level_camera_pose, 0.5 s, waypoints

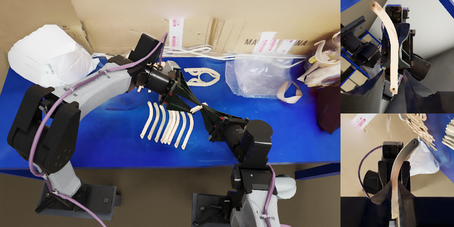R 103 664 245, -37 40 84, -43 73 -54, 8. L 68 644 246, 89 36 -29, 46 -72 51, 28. Camera 815, 1 94 33, 100 -1 0
R526666311463540584457573446008 L517661312589536471546428551028

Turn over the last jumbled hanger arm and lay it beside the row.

R526666311463540584457572446000 L517661312589536471546428551000
